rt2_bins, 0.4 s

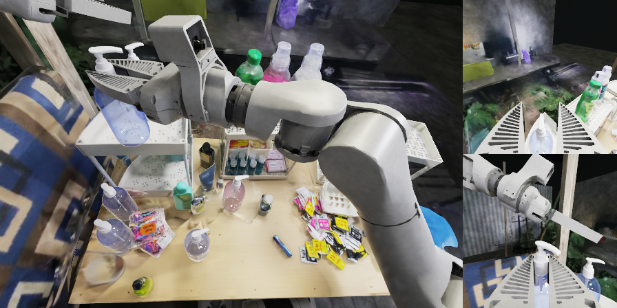R 579 392 525, 50 85 -16, 86 -50 -1, 26. L 719 397 563, 69 -56 -46, -63 -77 0, 64. Camera 248 234 753, 56 -14 -82, -11 -99 10

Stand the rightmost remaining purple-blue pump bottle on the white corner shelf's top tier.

0 161 156 117 129 129 126 254 128 128 128 128 128 128 115
